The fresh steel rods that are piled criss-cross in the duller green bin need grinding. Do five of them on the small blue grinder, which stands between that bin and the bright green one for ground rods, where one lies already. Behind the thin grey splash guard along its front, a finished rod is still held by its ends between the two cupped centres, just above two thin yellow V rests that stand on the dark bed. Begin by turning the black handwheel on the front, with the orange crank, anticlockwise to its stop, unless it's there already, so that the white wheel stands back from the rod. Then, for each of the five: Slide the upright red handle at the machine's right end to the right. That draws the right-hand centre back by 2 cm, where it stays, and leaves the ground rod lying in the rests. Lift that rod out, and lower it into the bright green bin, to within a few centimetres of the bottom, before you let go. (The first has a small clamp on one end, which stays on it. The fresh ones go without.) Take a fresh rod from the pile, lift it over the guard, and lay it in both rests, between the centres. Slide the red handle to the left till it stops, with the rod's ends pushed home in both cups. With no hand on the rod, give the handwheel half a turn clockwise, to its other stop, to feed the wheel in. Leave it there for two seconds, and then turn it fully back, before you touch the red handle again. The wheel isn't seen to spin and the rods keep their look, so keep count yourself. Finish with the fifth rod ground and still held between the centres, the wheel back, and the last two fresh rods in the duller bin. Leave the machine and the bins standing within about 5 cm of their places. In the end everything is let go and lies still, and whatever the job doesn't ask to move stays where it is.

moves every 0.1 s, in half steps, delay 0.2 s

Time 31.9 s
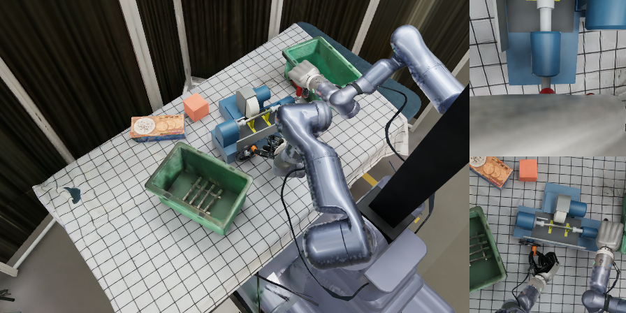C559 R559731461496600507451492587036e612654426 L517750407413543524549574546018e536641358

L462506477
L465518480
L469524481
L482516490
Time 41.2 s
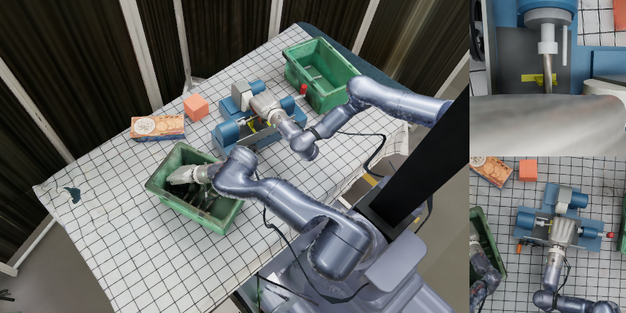C559 R522743440473596512452476585009e585675404 L461768378518598490417520552014e501660340

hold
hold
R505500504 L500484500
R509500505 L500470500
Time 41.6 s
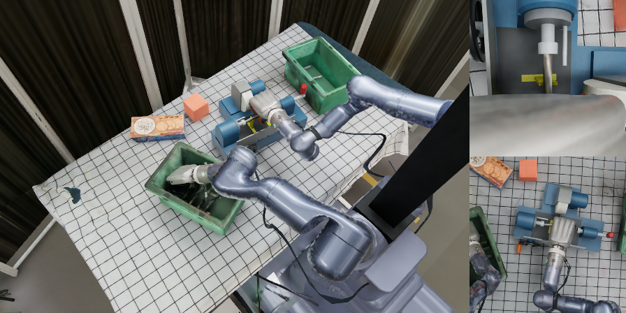C559 R522743440473596512452476585008e585675404 L461768378518598490418520553008e501660340

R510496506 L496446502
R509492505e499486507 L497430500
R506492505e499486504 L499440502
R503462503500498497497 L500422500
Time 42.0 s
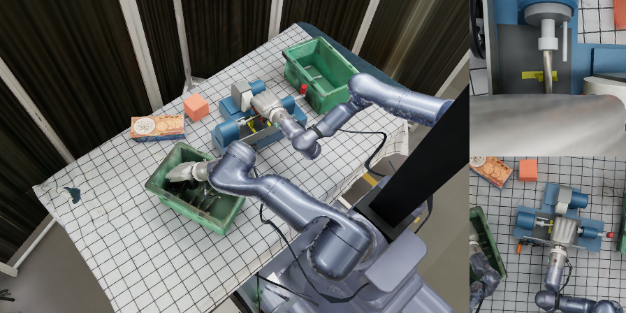C559 R523743441473596511453477585008e586673406 L461758377518598490418521553000e500651339

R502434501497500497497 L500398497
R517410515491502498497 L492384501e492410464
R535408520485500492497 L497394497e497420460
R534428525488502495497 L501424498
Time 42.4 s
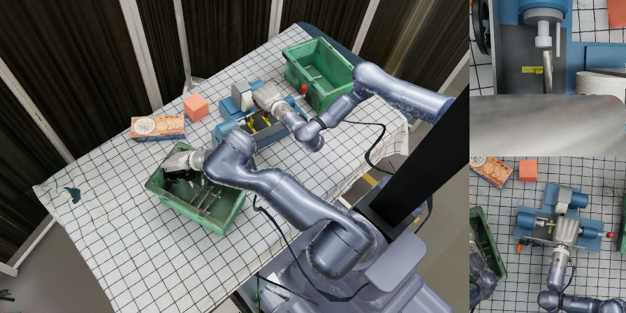C559 R525732441475597507451481585008e588665410 L460740376517598489418520553000e499637335

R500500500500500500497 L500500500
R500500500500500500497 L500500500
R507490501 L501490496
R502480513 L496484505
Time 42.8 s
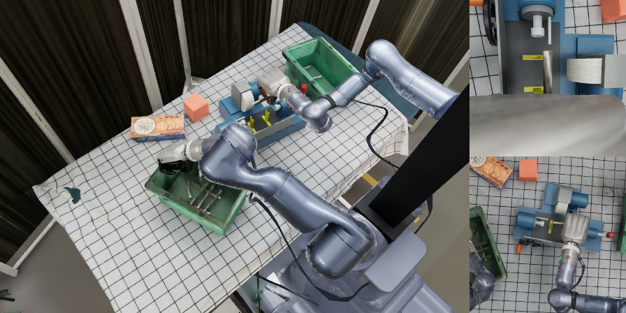C559 R529726443479598503451487586008e592657415 L460733375518598489418521553000e498629331

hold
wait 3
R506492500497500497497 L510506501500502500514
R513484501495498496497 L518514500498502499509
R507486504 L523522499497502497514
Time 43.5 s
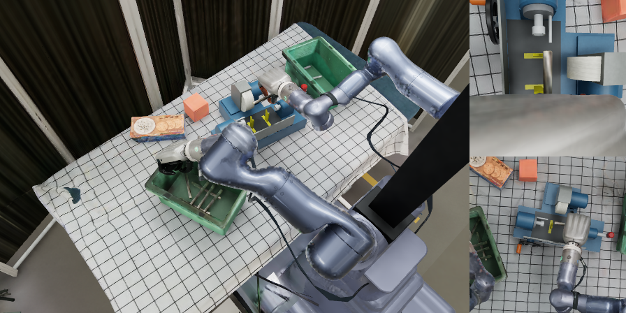C559 R529723444479598503451487586008e594655416 L460731376517598490418520553001e498629331

R503496503 L523522499498502499513
L520518499498504499507
L517514499
L513512498
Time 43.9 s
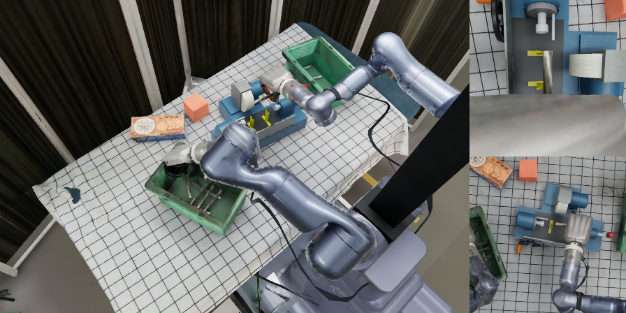C559 R530722445479598502451488586008e595653417 L464735376519598489419522554013e499630333

L508508499
L507508501498502499508
L508508499498502499508
L510510498498502499505
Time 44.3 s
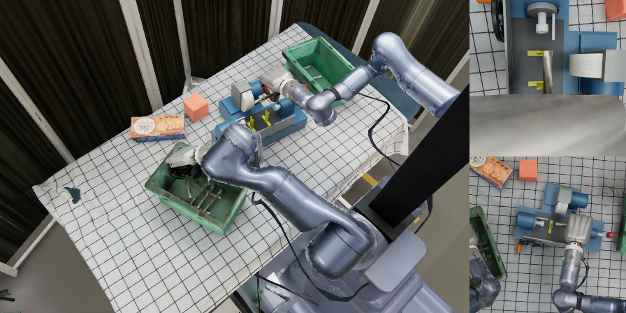C559 R530722445479598502451488586008e595653417 L466737375519597488419523555016e499632334

L511510499
L508508499
L503502500
hold
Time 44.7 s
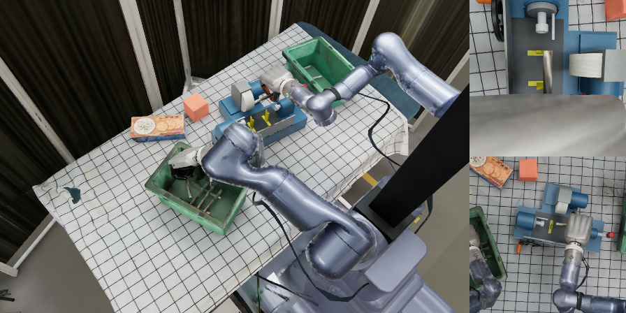C559 R530722445479598502451488586008e595653417 L468739375520597487420524555018e499633334

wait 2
L500516500500500497500
L500534500
L500556497498498496500
L500570497
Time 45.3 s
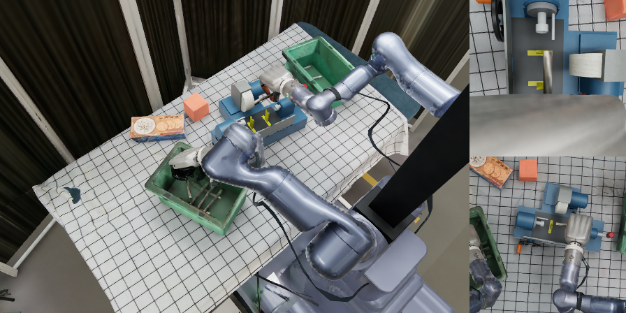C559 R530722445479598502451488586008e595653417 L468742376521597487420524555018e499636335

L501568496497500497500
L501568496
L497570497
L498568496
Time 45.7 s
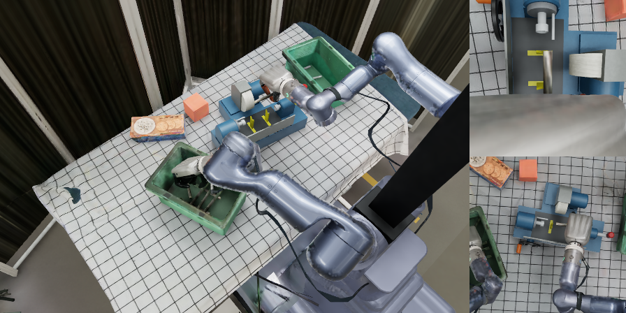C559 R530722445479598502451488586008e595653417 L468755376522597486421526555018e499646337

L501556496
L501544496
L500526497498500499494
L500510497500498500494
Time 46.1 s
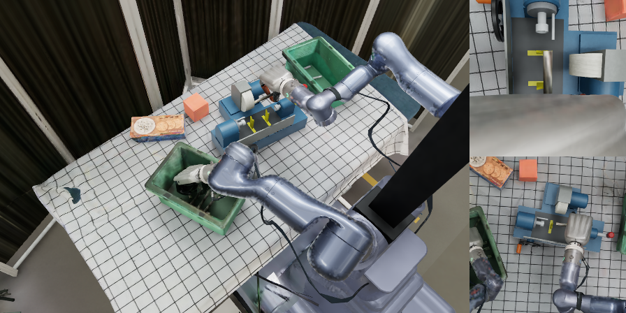C559 R530722445479598502451488586008e595653417 L469767375523596486421527555018e500656339

L498502499500498500491
L500502497500500500493
hold
hold
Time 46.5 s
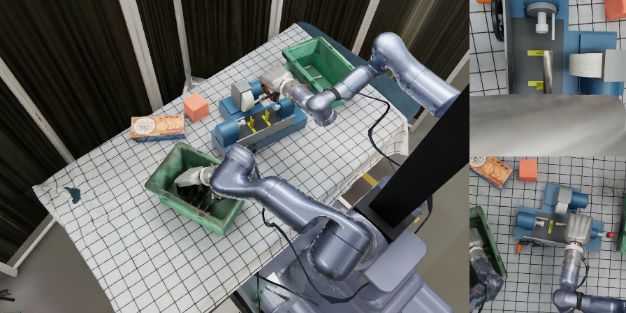C559 R530722445479598502451488586008e595653417 L469768375523596486420527554010e500658339

hold
hold
L498502499500500500492
L498500499500500500492
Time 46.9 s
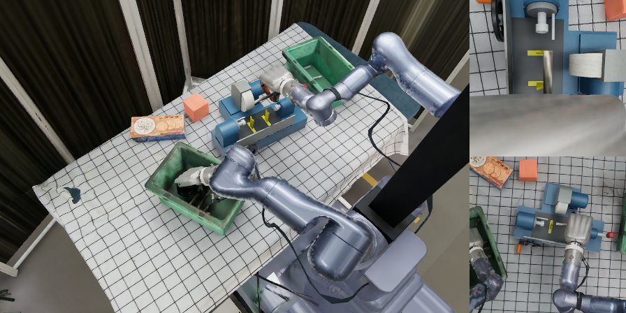C559 R530722445479598502451488586008e595653417 L469768375523596486421527555010e500658339

hold
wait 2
L500484500
L500470500
L497438503
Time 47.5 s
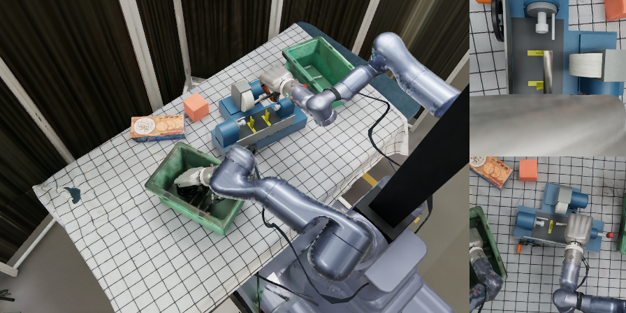C559 R530722445479598502451488586008e595653417 L469768375523596486421527554009e500657339

L499416502
L496396505
L499386502
L499386502e496412462
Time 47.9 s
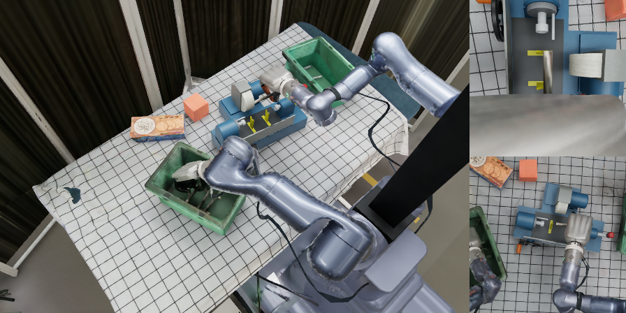C559 R530722445479598502451488586008e595653417 L468754374523596486421527554009e498645336

L499394502e499422459
L500422503
L499446504
L503476503
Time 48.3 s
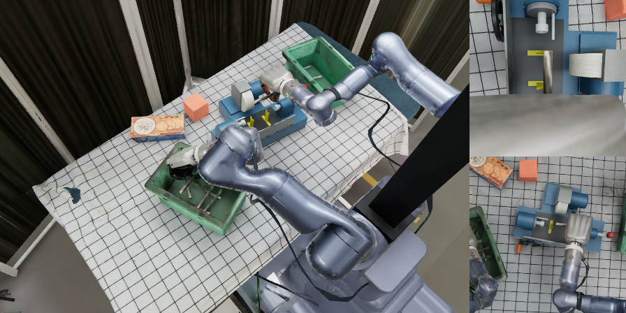C559 R530722445479598502451488586008e595653417 L468731374523596486420527554009e498628330

L502492504
L503500503
hold
hold
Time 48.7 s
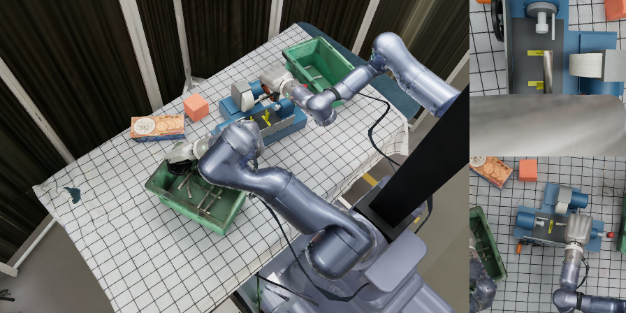C559 R530722445479598502451488586008e596653418 L468728374523596486420527554009e499625329

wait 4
R509498514 L506498511502502501497
R519494524498500499497 L514498520502502504497
R533490545 L523498534506502508497
R539490553497502500497 L527498542508504509497
R540490551 L525498538506506508497
R539490550498500499497 L528498541506504508497
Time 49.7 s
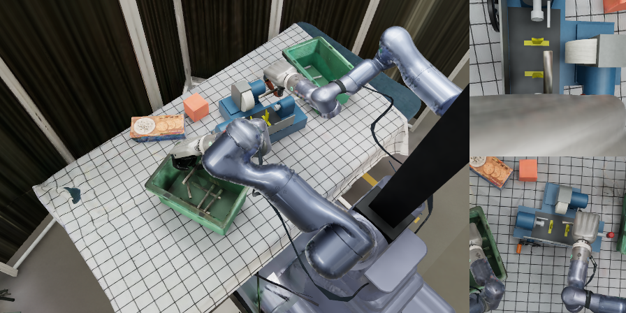C559 R536720452480598500451490587008e602651421 L472728380518598489420521557009e501626333

R539490553497498497497 L531496546508504509497
R544488560 L537498551509506511497
R528494535 L522498530505504507497
R526496534497500500497 L522498530503506505497
